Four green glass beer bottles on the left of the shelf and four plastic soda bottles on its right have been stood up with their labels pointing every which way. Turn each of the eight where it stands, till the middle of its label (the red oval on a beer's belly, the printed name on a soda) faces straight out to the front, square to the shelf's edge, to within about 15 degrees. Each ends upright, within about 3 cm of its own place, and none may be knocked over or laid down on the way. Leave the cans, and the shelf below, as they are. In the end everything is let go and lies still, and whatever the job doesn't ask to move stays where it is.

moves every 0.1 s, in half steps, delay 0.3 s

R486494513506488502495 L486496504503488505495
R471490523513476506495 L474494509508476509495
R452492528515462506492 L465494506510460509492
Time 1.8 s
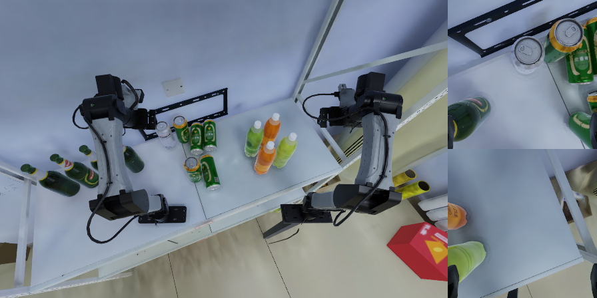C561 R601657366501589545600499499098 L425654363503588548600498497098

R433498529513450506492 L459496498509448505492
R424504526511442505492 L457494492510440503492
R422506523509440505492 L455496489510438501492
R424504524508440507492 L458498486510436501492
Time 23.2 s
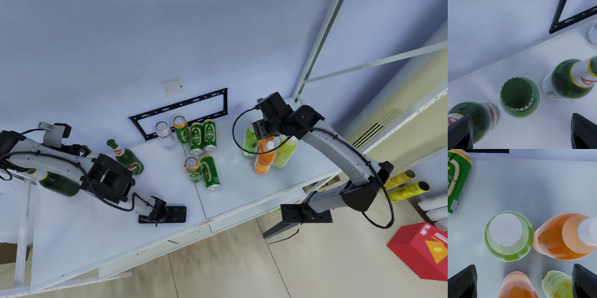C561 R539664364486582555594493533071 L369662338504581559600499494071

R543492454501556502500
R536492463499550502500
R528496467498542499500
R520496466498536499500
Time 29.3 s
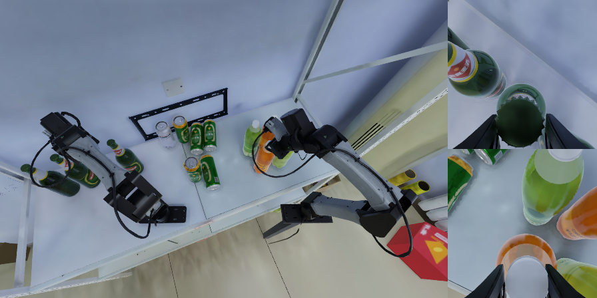C561 R543673349459583537568501573030 L367671342449582528546499589035

R494506469493434504500 L502508465488436505500
R494506469494434505500 L502506465488438505500
R493504467494434505500 L501506467488440505500
R493504467494434505500 L502504471488444505500
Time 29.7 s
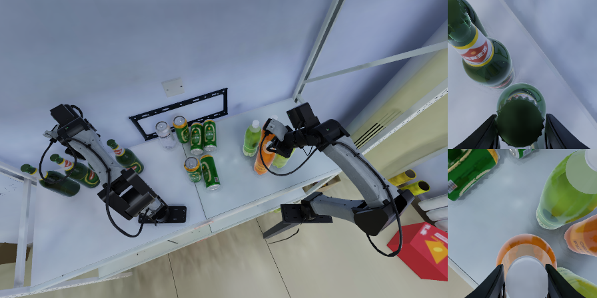C561 R544673348451584524545501589030 L367671342444582513520499598035

R494502469494434505500 L503504474490448505500
R498502472494436507500 L505504476490458505500
R500500471494438507500 L504504478491466504500
R500500473494442507500 L504504480489476503500
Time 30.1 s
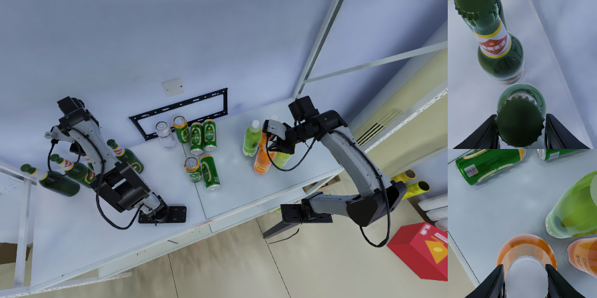C561 R543673347446583510520501598030 L367671342442582498495499600035

R499500475494446507500 L503504484489482501500
R498500479494456507500 L502506492494494500526
R499500481493464504500 L504506501496502499526
R501504482493474502500 L512496501495514494527
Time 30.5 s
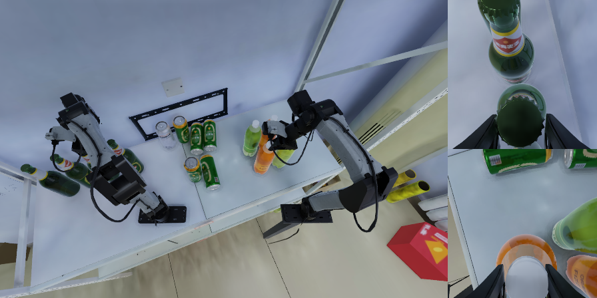C561 R544673347445583495493501600030 L366671342443581489479499598035

R504506485494480498500 L520486504495524490513
R503506490496490499530 L517462505496538493506
R502506494496496499530 L512440508499548498500
R504490487490504497529 L504438516506554508500
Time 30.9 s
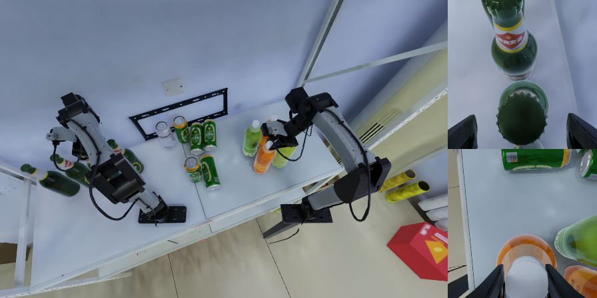C561 R543673347446583487478501597030 L367672342446583488480501598068

R507474477484512497512 L498442520513556514500
R515450484487524496506 L505458518513556514500
R522440488489532495500 L508478515507552512500
R522446490491532495500 L509492511502544509500
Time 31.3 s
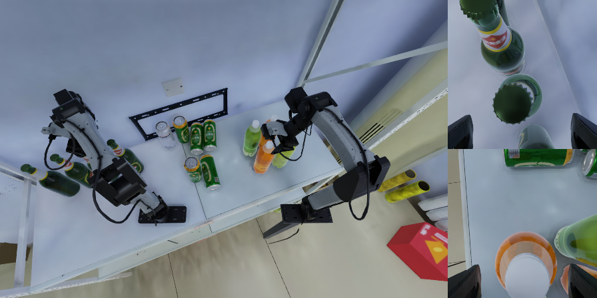C561 R544673347448584487476500597068 L369666343447585499500500600071

R528466496494530498500 L507496510502536509500
R531484501498528501500 L504494507502530509500
R532490505501524502500 L505492504504524509500
R526494503503520505500 L503490503504520509500
